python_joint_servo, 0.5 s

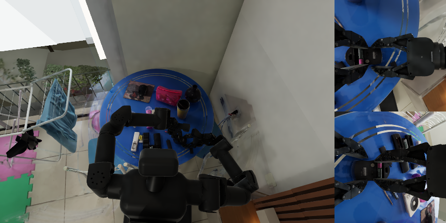R joints -13 -49 32 -100 -13 18 54, 415 -142 25, 12 71 -69, 99 -17 0, 57. L joints -88 9 -110 -83 51 40 -33, 420 -110 56, -8 -37 -93, -98 22 0, 43. Camera -129 -42 1389, 49 2 -87, 9 -100 2
right.servo_j([-0.220, -0.863, 0.553, -1.740, -0.224, 0.307, 0.940])
right.gripper.move(0.057)
left.servo_j([-1.535, 0.155, -1.921, -1.452, 0.896, 0.692, -0.581])
left.gripper.move(0.043)

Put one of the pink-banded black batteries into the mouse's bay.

right.gripper.move(0.044)
left.gripper.move(0.058)
